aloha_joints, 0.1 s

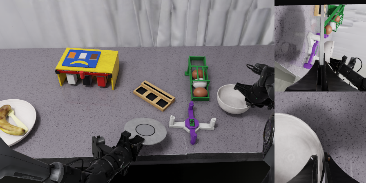R joints -18 93 -71 4 48 14, 383 -405 68, 43 -11 -90, -52 -84 -15, 9. L joints -75 82 -27 -52 -46 -65, 208 -9 83, 75 -61 -25, 26 -8 96, 4. Camera -251 0 726, 72 0 -69, 0 -100 0
[-1.313, 1.430, -0.464, -0.902, -0.810, -1.136, 0.04, -0.309, 1.616, -1.244, 0.063, 0.829, 0.252, 0.09]

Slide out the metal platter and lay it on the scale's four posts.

[-1.128, 1.484, -0.581, -0.439, -0.707, -1.411, 0.00, -0.309, 1.616, -1.244, 0.063, 0.829, 0.252, 0.00]
